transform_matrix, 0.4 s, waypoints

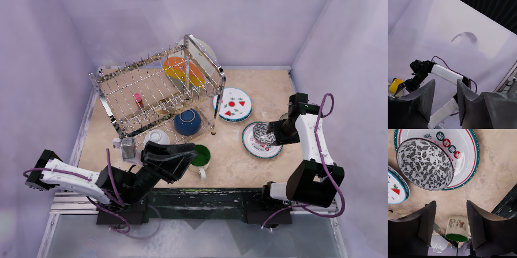R 239 -331 144, 15 -7 -99, -98 -16 -14, 49. L 48 17 460, 53 -64 56, -80 -15 58, 35. Camera -172 8 955, 49 0 -87, 0 -100 0
right matrix: 0.147 -0.978 0.150 0.239 -0.985 -0.159 -0.071 -0.331 0.093 -0.137 -0.986 0.144; gripper: 0.049
left matrix: 0.288 -0.800 0.527 0.048 0.751 -0.153 -0.642 0.017 0.594 0.580 0.557 0.460; gripper: 0.035

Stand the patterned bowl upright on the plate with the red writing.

done
